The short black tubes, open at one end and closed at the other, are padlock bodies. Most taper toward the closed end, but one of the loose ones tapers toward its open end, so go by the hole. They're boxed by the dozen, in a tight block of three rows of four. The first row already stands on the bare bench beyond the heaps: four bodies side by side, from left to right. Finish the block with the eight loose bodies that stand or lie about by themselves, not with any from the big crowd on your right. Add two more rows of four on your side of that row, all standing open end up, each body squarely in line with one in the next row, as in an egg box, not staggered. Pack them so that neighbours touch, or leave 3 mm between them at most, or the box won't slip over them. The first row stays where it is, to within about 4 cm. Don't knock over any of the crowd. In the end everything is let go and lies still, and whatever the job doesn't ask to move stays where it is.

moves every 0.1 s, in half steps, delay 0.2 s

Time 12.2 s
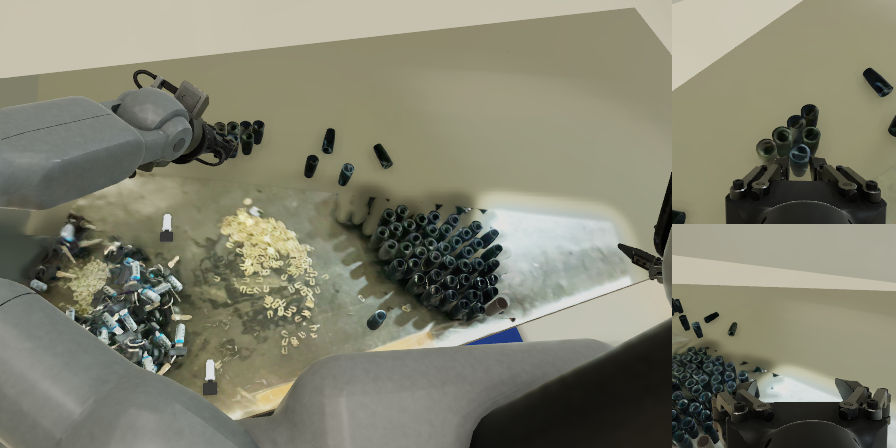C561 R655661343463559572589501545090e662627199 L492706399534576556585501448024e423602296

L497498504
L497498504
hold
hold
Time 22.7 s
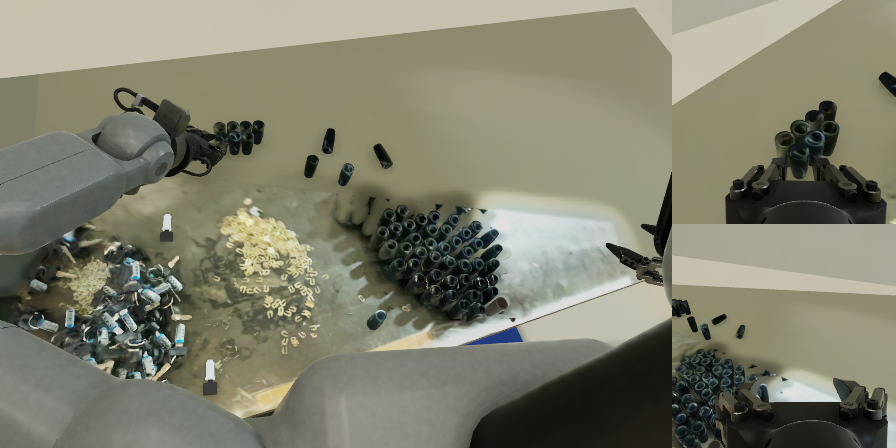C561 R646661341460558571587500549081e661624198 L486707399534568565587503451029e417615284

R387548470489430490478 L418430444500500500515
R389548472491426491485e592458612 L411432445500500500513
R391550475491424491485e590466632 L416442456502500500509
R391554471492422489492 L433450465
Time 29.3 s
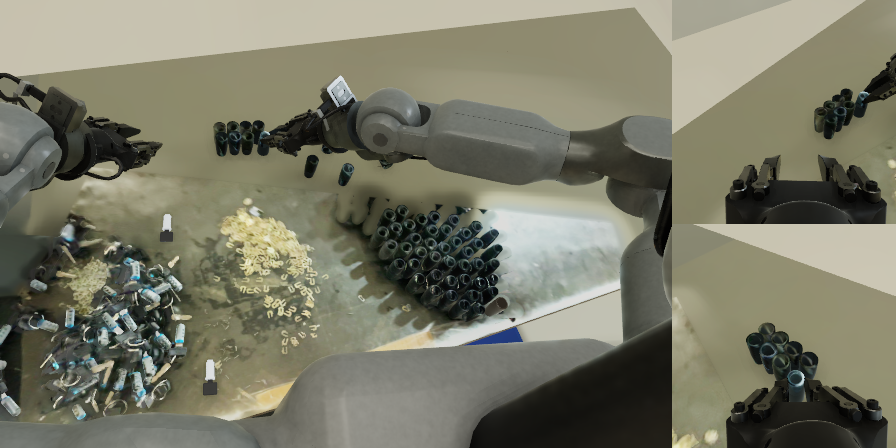C561 R506707402444575536557503582020e630621343 L460686381534568565587503451044e409610253

hold
R493506505
R488512510
R489516508
R493514505e480480509
R498508502e487476508
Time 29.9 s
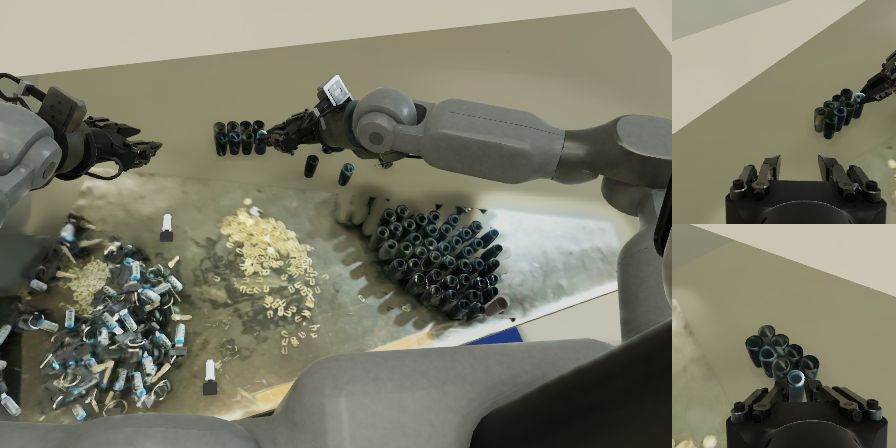C561 R505708403444575536557503582020e629621344 L460686381534568565587503451044e409610253

R503500505
hold
hold
hold
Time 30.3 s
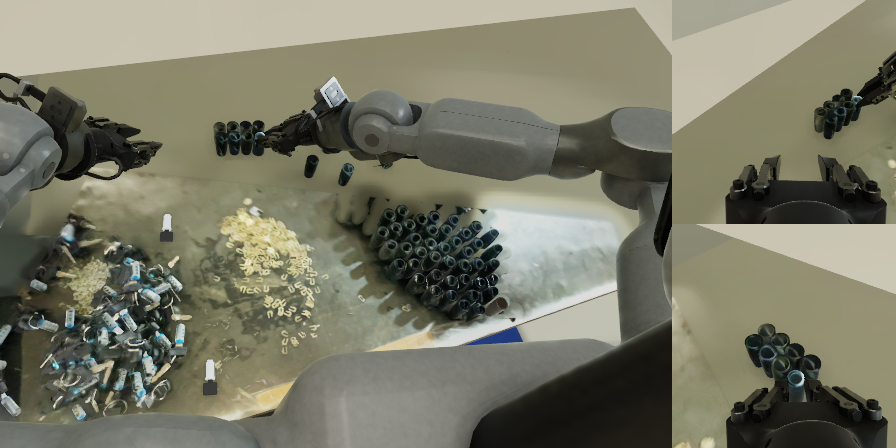C561 R504709403444575536556503583020e627619345 L460686381534568565587503451044e409610253

hold
R502500502502500498490
hold
hold
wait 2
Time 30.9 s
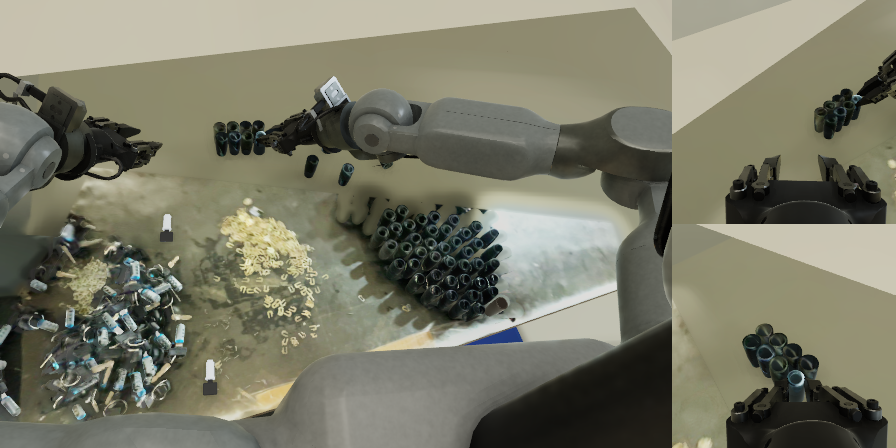C561 R504709404445575536557502582020e627618345 L460686381534568565587503451044e409610253

R498502498500500500514
R498502498500500500507
hold
R500500500
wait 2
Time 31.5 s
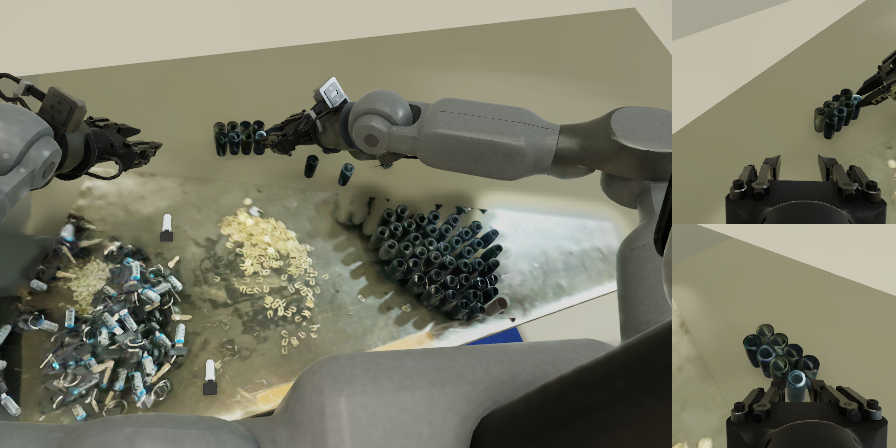C561 R504709404445575536557502582026e627618345 L460686381534568565587503451044e409610253

R507492495
R513484492
R539468482
R559456475e559450483
R584454467502500500514e580440470
R605460464503498496514
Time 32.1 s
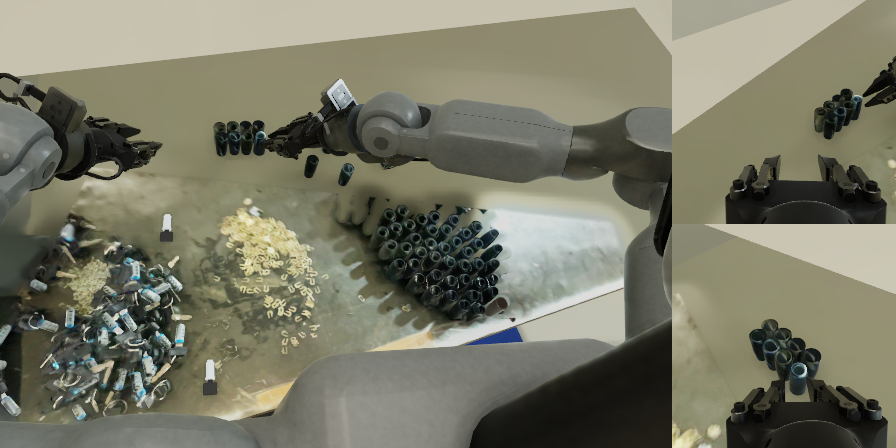C561 R508706400444575536556502583026e632616343 L460686381534568565587503451044e409610253

R609472463501498496513
R603478466500500498506
R583490473
R568500478e551476461
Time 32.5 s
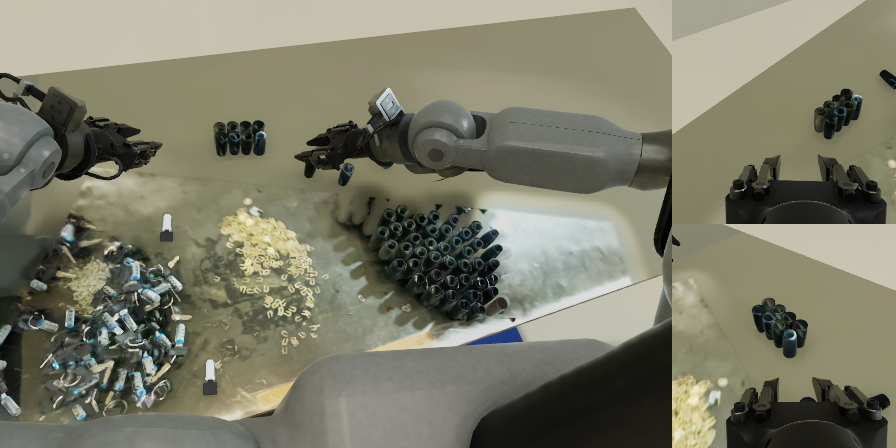C561 R526699391445576535554500584041e648607336 L460686381534568565587503451044e409610253

R536508492e521480483
R514512504
R499506506
R499504504
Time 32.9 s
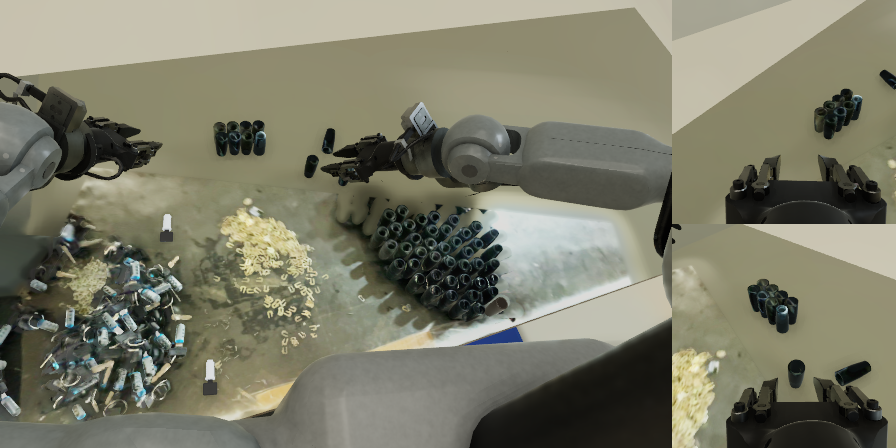C561 R536700388445576535555500584042e656604330 L460686381534568565587503451044e409610253

hold
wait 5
R491512507
R484524512
R475538514
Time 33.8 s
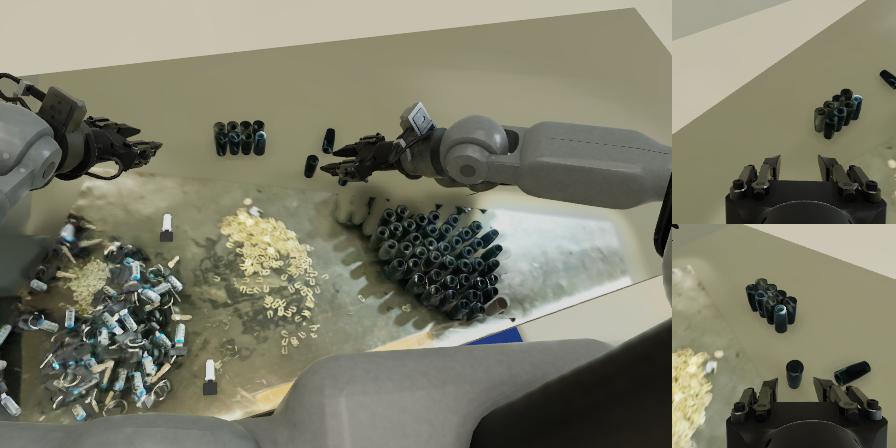C561 R536701389445576536555500584042e655604331 L460686381534568565587503451044e409610253

R471542516
R476534510
R485522506
R493510503500500500460
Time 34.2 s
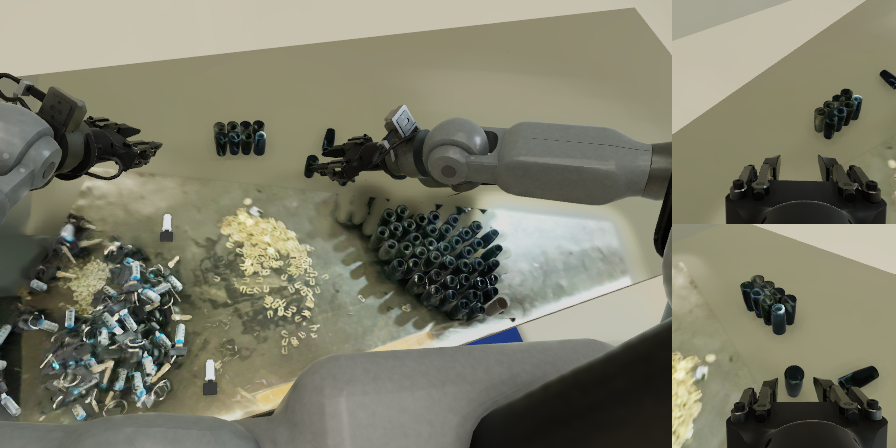C561 R532707392445576536555500584042e650607334 L460686381534568565587503451044e409610253

R498504502500500500460
R500500502500500500469e495492503
R500500500500500500477e495492503
R502500500500500498477
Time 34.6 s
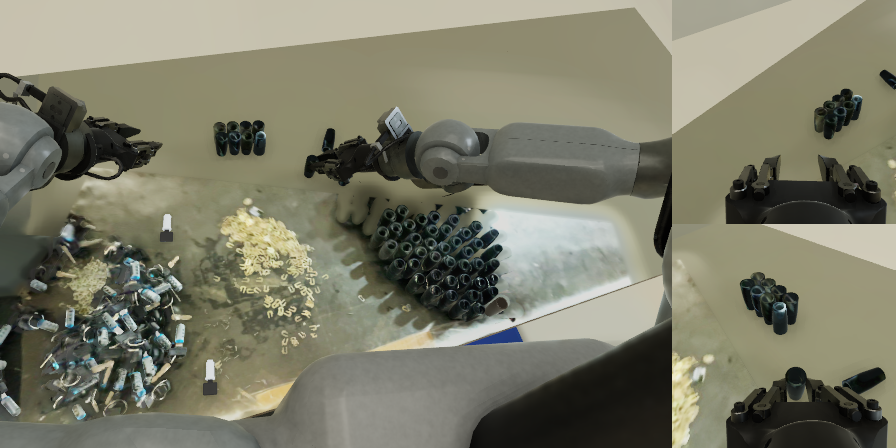C561 R530709393445576536555500584023e648608336 L460686381534568565587503451044e409610253

R502500500500500498477
hold
hold
hold
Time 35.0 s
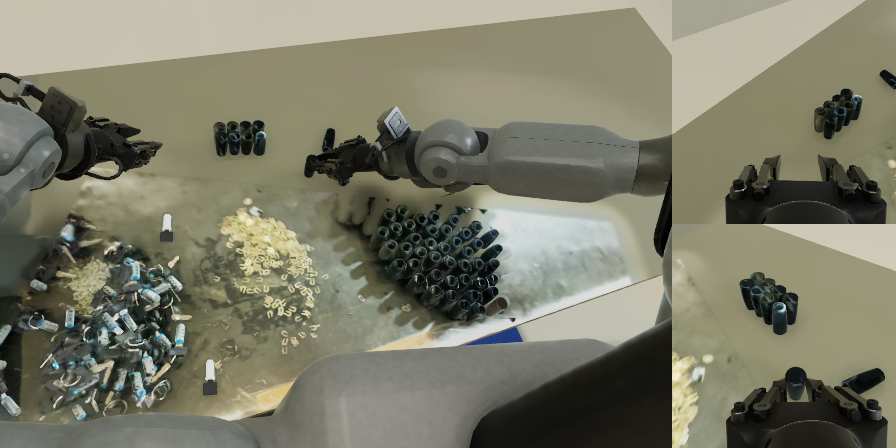C561 R530709393445576536555500584023e648607336 L460686381534568565587503451044e409610253

hold
R496486499
R494472499
R456458497
R419452497499500504490
R378466493
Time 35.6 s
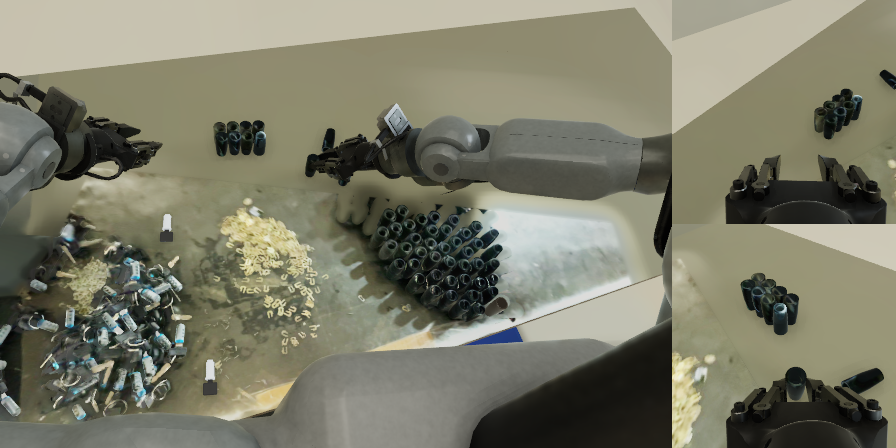C561 R530707392447577535555500583023e646606337 L460686381534568565587503451044e409610253

R365482497502500502490
R368498489500500502490
R378506489
R407516497e414514521
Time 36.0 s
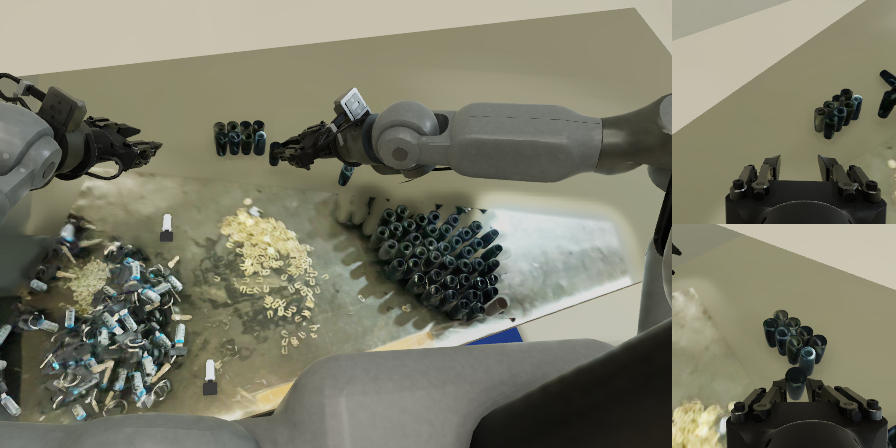C561 R509702392446576536557501582023e632607343 L460686381534568565587503451044e409610253

R427520501500500502490e429514515
R457522505
R475520506
R489510504
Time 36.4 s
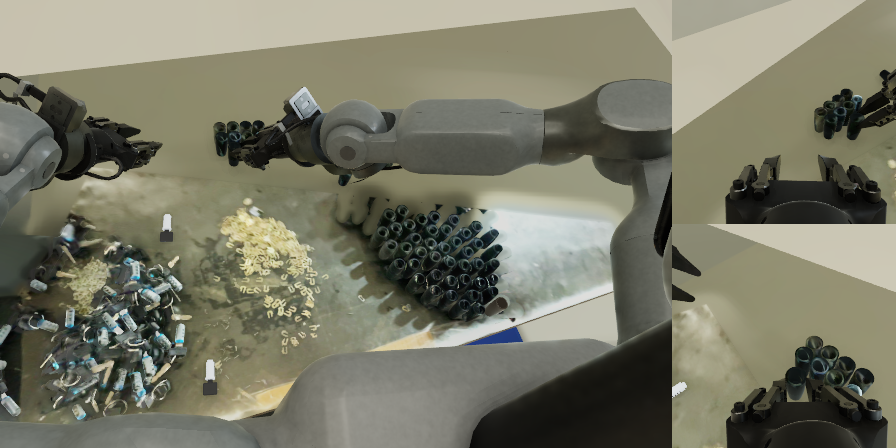C561 R492705392445576536556502582023e617610347 L460686381534568565587503451044e409610253

R496502501
hold
hold
R491504507
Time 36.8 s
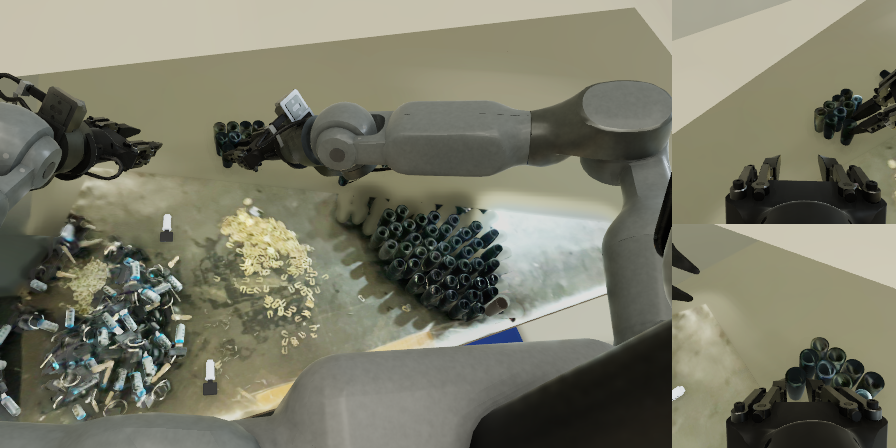C561 R490707392446576535557502582023e614611348 L460686381534568565587503451044e409610253

R484510514
R486512510
R491510505
R496506501
hold
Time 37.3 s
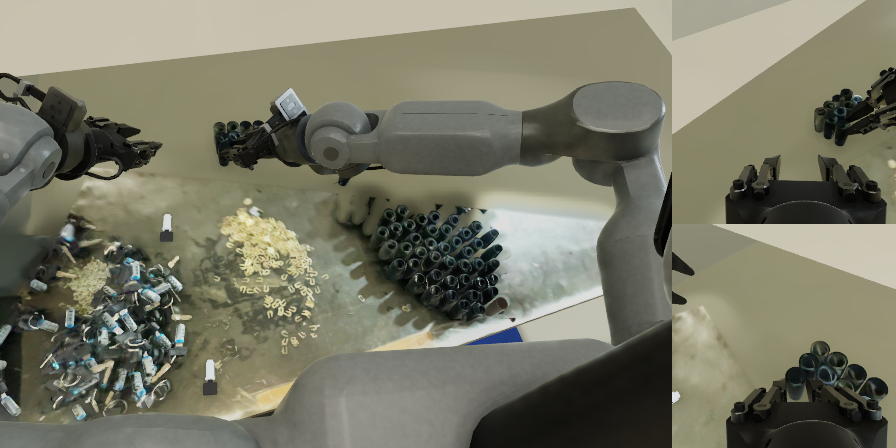C561 R488709394446576536557502582023e612612348 L460686381534568565587503451044e409610253

hold
hold
R500500502500500500514
R500500502500500500506
hold
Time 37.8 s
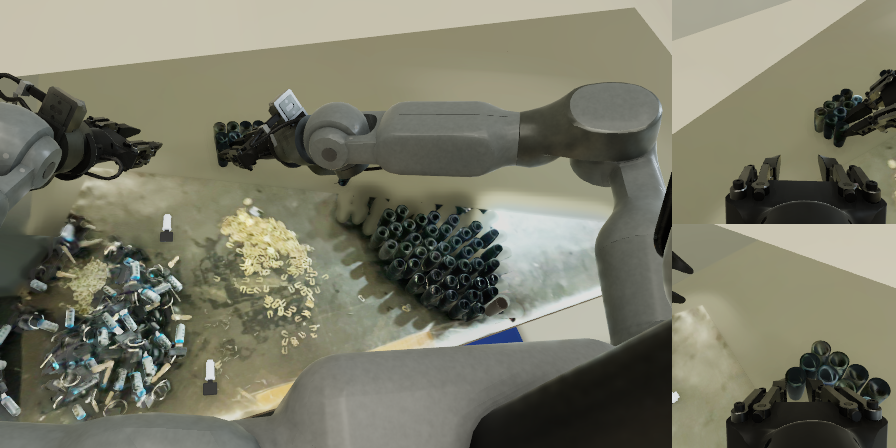C561 R488709394445576536557502582024e611613348 L460686381534568565587503451044e409610253

hold
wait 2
R507490495
R516482490
R549468485
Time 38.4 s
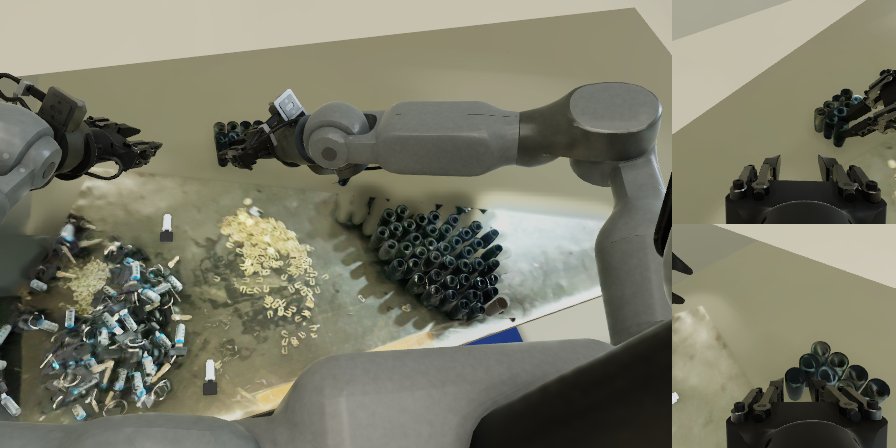C561 R488709394445576536556502583029e612612348 L460686381534568565587503451044e409610253

R576460484
R607462487500500500507
R623470489500500498507
R635478493502502498511
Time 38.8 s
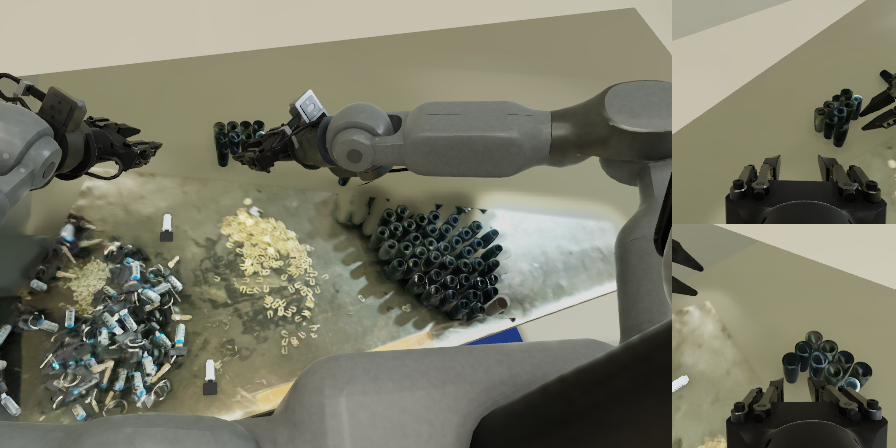C561 R497704390445576535555502583030e622608346 L460686381534568565587503451044e409610253

R633480491502502500508
R635486489500502500507
R637486493
R630490494
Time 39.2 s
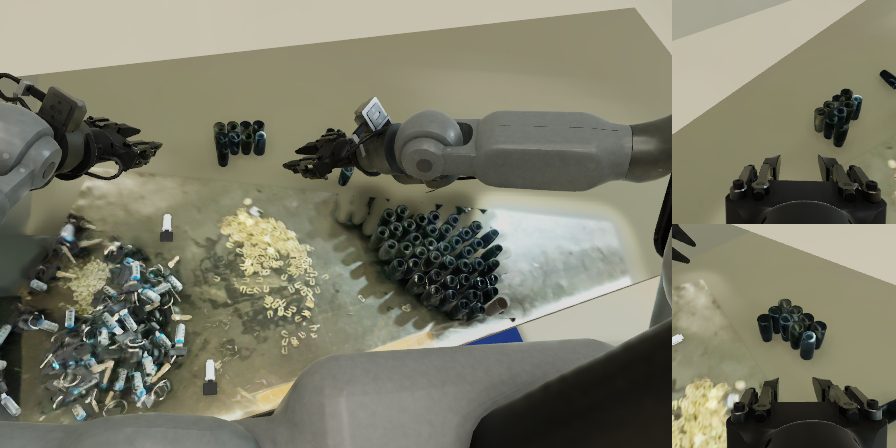C561 R522700387445576535554501584041e644603338 L460686381534568565587503451044e409610253

R624492495
R604498498500502500500
R585502501
R546508505
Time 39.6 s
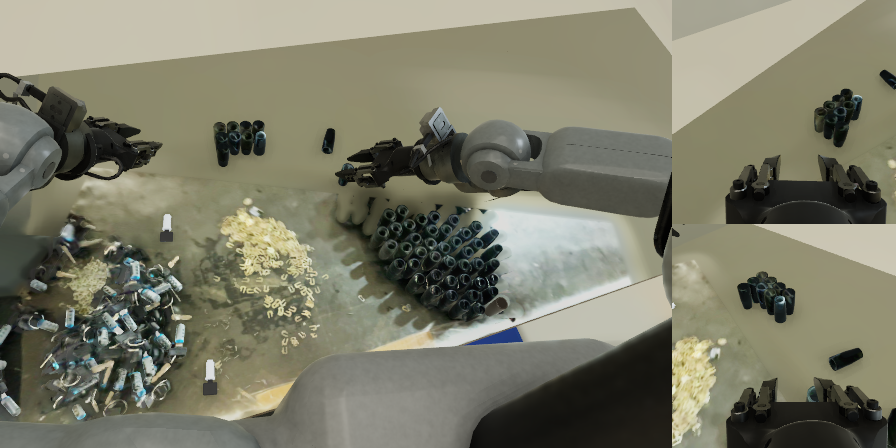C561 R545699385445576535554501584043e662600325 L460686381534568565587503451044e409610253

R519512507e503492496
R503508505e495492505
R502504502
hold
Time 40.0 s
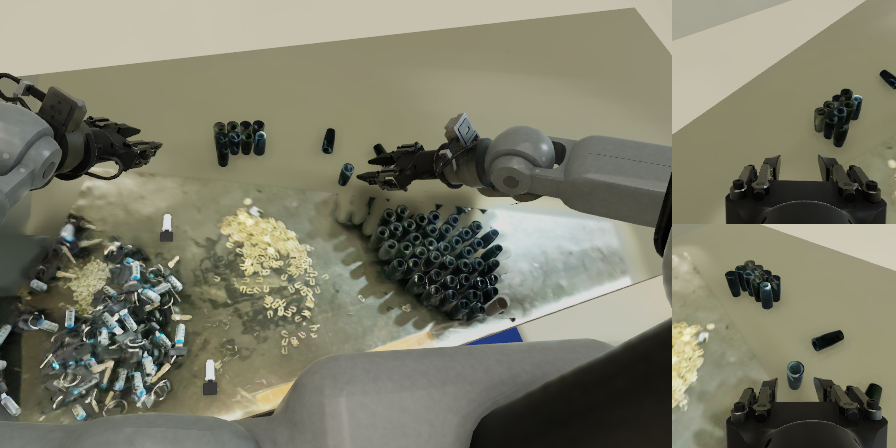C561 R554701386445576535555501584043e667600319 L460686381534568565587503451044e409610253

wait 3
R491510507
R482524511
R475538514
R471542516
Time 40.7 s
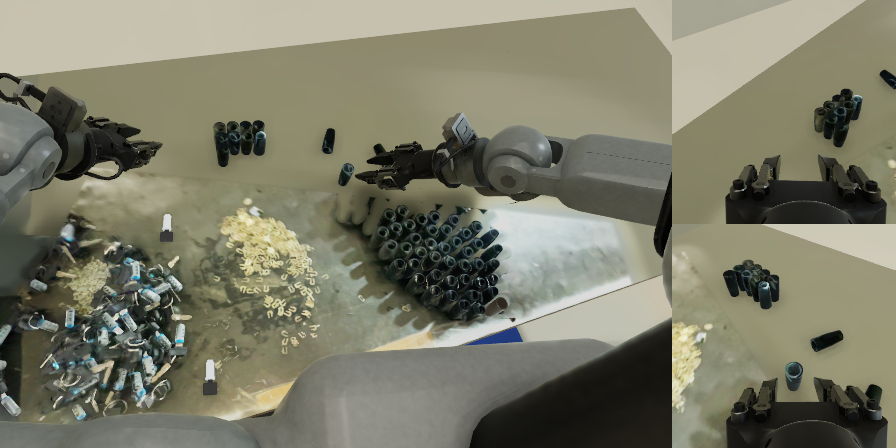C561 R553702387445576536555500584043e666600321 L460686381534568565587503451044e409610253

R476532512
R485520508
R491508505500500500460
R496502501502500500460
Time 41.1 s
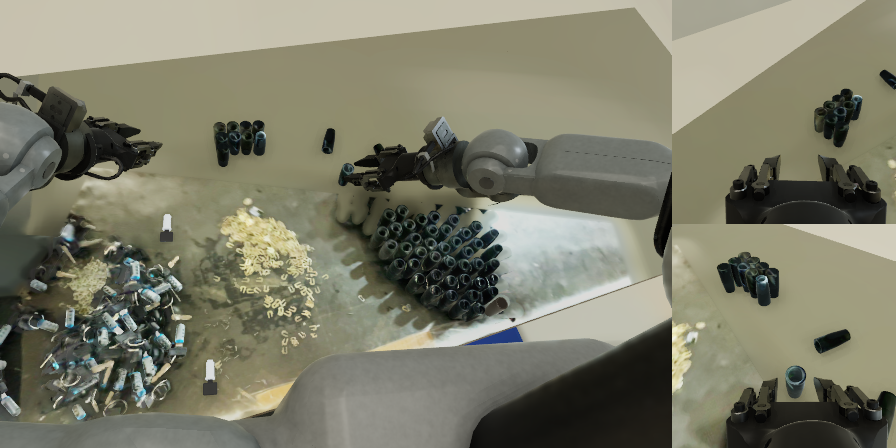C561 R548709390446576535555501584043e660602326 L460686381534568565587503451044e409610253

R498498500502500500468
R498500498500500500479
R500500498500500500479
R500498500500500500479
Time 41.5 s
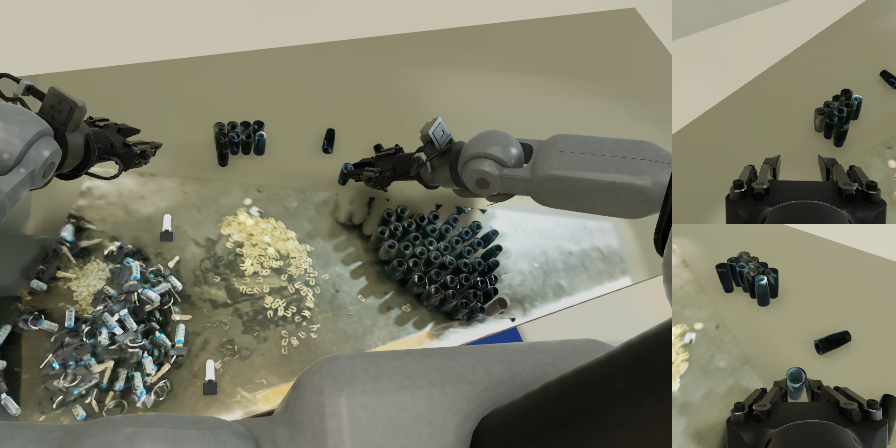C561 R548709390446576536555500584022e659603327 L460686381534568565587503451044e409610253

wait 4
R498486500
R496474499
R459462504
R424460506
R384468504
R370482506
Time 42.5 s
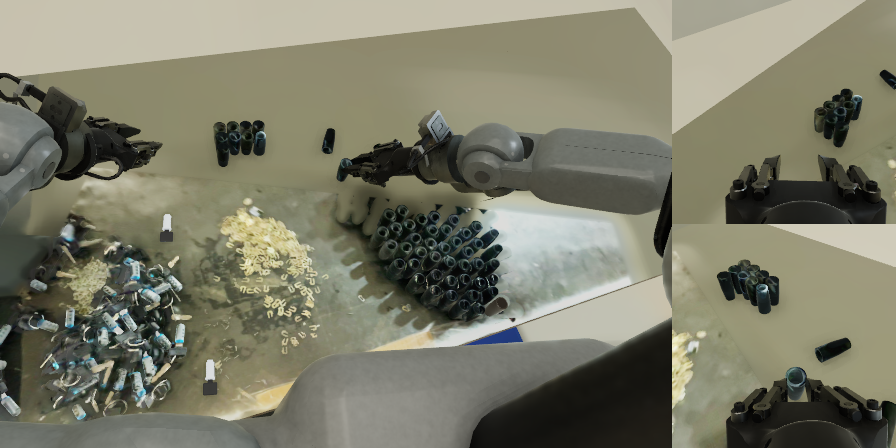C561 R544705390446576536556500583022e657602329 L460686381534568565587503451044e409610253

R362496502
R361504498
R372510500
R385514500
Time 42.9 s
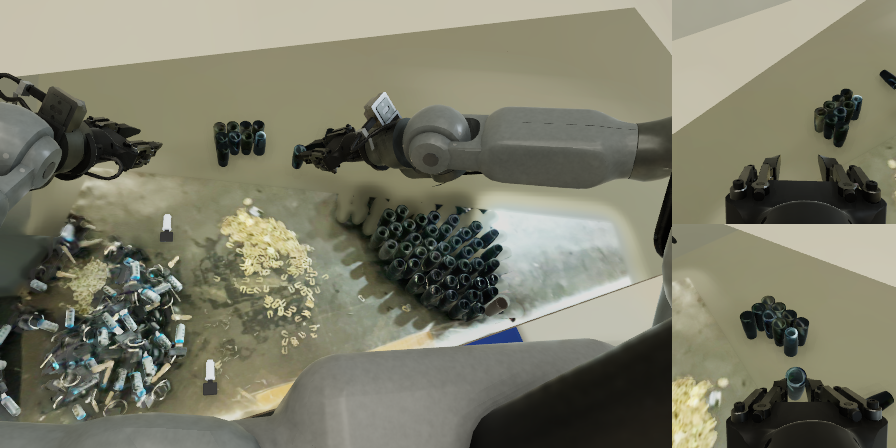C561 R520701392446576536556500583022e640602339 L460686381534568565587503451044e409610253

R412520504
R430522505
R458522508
R475518506
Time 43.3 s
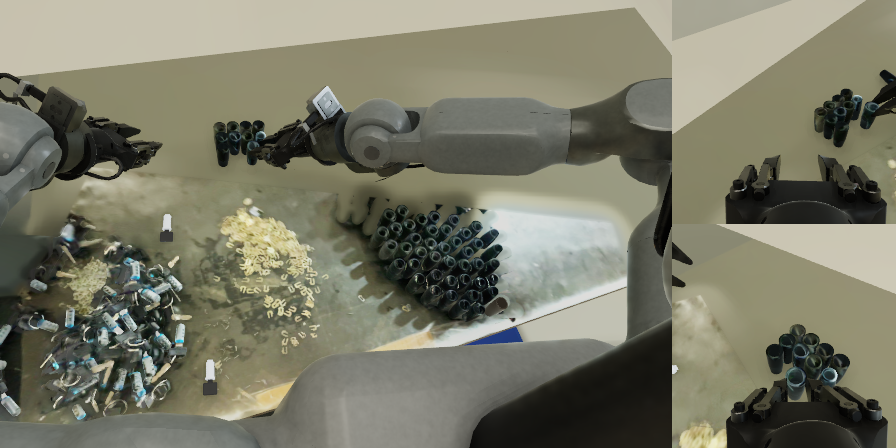C561 R500704393446576536555500584022e623606346 L460686381534568565587503451044e409610253

R489510504
R496504501
hold
hold
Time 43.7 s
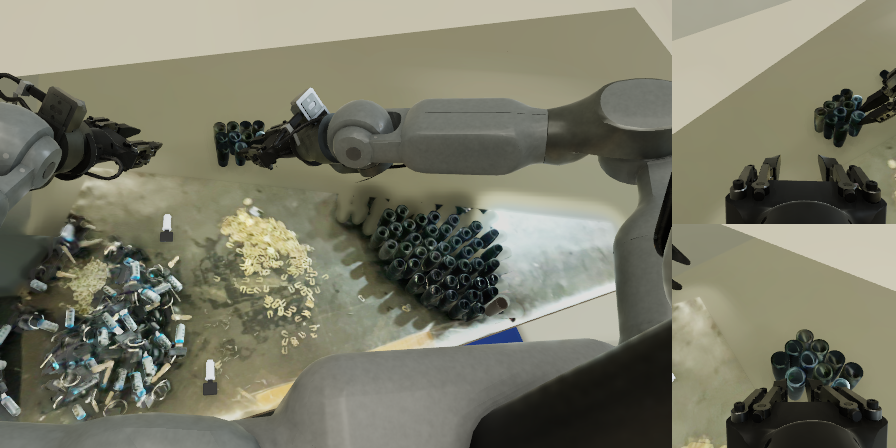C561 R496707394446576536555500584022e618609347 L460686381534568565587503451044e409610253

R491508507
R484514512
R487514508
R491512503
R496508501
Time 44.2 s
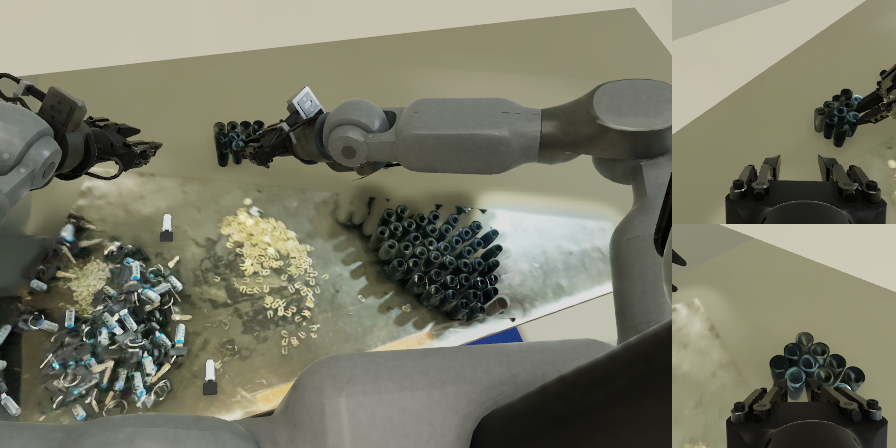C561 R494708395445576536555500584022e617609347 L460686381534568565587503451044e409610253

R500506500
R500502500
hold
R500502500498500500514
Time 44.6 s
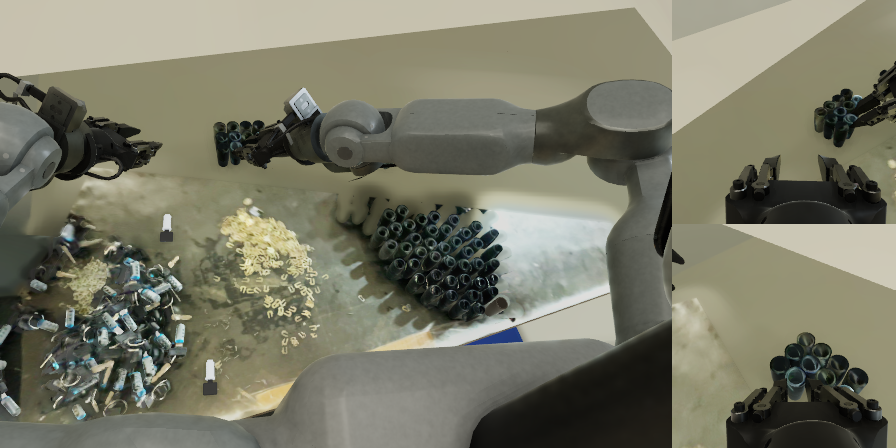C561 R494709395445576536555500584022e615610348 L460686381534568565587503451044e409610253

R500502500498500500507
hold
hold
hold
hold
